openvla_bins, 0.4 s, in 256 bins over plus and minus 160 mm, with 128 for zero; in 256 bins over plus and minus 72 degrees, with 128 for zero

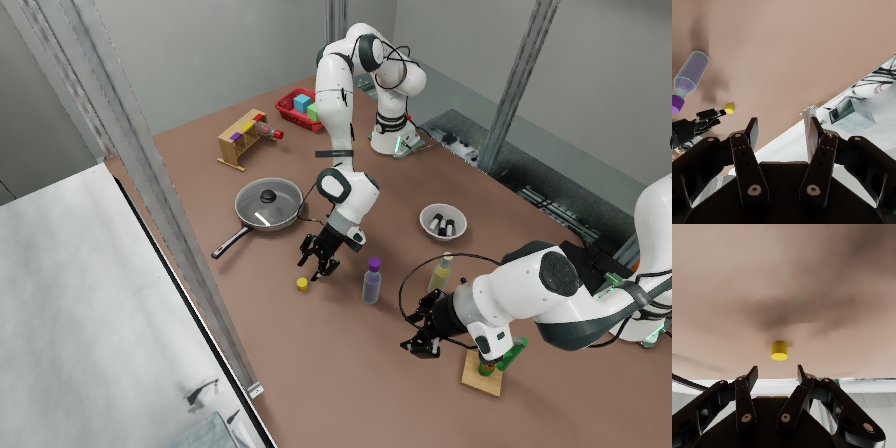R -91 150 1232, -56 79 25, 61 60 -51, 68. L 152 229 831, -49 45 75, -29 72 -63, 59. Camera 1100, 0 -65 -76

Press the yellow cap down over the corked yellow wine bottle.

124 140 135 128 128 128 197 128 128 128 128 128 128 166
